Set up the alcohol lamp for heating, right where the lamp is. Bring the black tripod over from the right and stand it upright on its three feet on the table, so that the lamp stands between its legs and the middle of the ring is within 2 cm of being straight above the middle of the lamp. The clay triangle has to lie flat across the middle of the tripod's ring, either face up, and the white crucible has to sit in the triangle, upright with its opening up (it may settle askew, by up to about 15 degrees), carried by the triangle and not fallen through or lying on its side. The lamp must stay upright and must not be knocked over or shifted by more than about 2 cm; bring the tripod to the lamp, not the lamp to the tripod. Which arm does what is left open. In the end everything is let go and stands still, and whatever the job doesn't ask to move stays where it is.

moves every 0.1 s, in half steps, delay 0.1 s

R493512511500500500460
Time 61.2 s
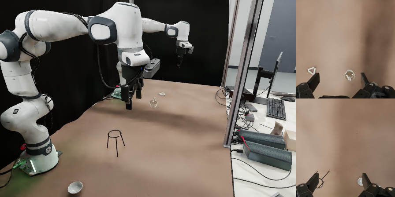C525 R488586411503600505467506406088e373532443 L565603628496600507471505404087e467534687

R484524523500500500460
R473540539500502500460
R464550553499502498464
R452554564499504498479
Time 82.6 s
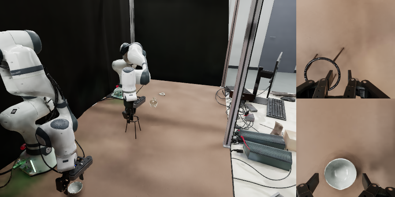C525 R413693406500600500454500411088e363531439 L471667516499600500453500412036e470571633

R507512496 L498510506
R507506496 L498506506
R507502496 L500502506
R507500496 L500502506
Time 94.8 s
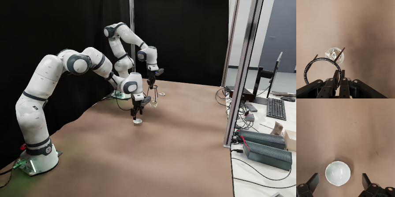C525 R480682556502600500452501412088e402556486 L508651632500600500454500411009e425531700

R444464388501496504500 L510564486
R445470393 L508558486
R447474395 L508554486
R446476397503498503500 L507548487
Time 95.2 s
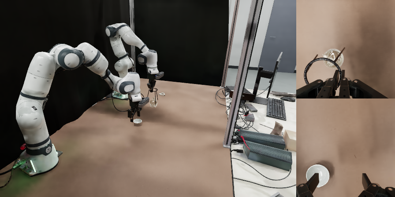C525 R476679541501600498452499412088e397549479 L508658632499600500454499411009e429530697

R446474399505498503500 L507544487
R445474401505498503500 L507538487
R445472401505498503500 L507536487
R445472401505498503500 L507532487
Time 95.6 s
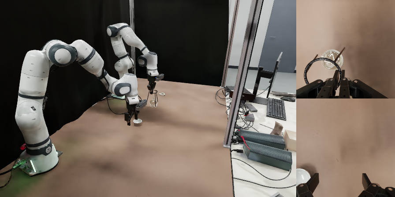C525 R473677527501600497452498412088e392543472 L508662632499600500454499411009e432530696

R446472405505498503500 L507530489
R454476432507498504500 L507526489
R456478439508498502500 L507524489
R460480448508498502500 L507524489
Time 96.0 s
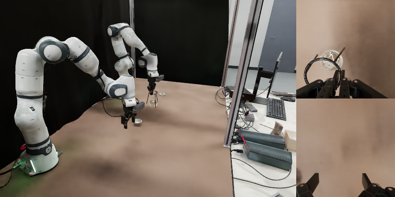C525 R469675514500600497452497412088e387539467 L508664632499600499454499411009e434530695

R462482449506498502500 L507522489
R464482456506498502500 L507522489
R467482460506498502500 L507522489
R469482467508498502500 L507522489
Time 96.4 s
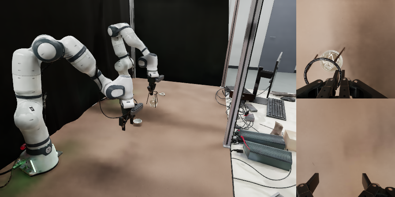C525 R466675508500600497452497412088e383537464 L508665632499600499454499411009e434530694

R470484472508498502500 L507522489
R472484474508498502500 L506520491
R474484475506498502500 L506520491
R474484475506498502500 L506520491
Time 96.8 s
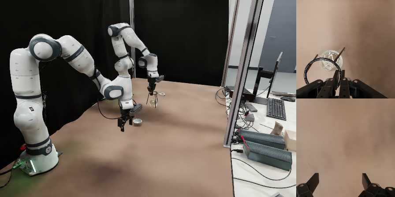C525 R465674504500600497452498412088e382536463 L508665632499600499454499411009e435530694

R474484479506498502500 L506518491
R475486483506498502500 L505514495
R476486488506498502500 L503506497
R478488490506498502500 L503500497
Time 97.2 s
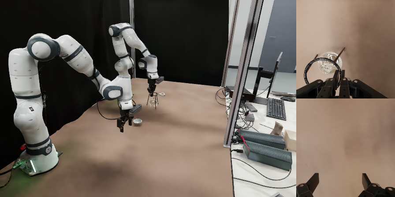C525 R465674502500600497452497412088e380535462 L509668631499600500453500412009e437530693

R479488493506498502500 L502496499
R481488493506498500500 L502496499
R487490495 L502496499
R492494498 L502498499
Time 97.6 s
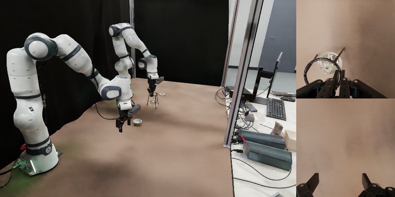C525 R463673501500600499453499412088e378534461 L509668631500600500453500412009e438530692

R496498501
R501502504
R503504505
R503504505
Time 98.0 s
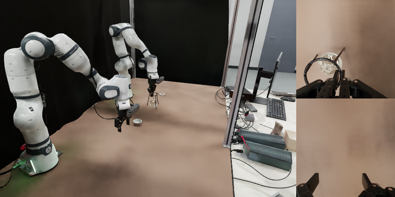C525 R461672501500600500453500412088e376533460 L509668630500600500453500412009e438530692

R503504505
R503504505
R503504503
R505504503
R506504502
R506504502
R506504502
R506504502
R503504503
R503504503
R503502503
R504502501
hold
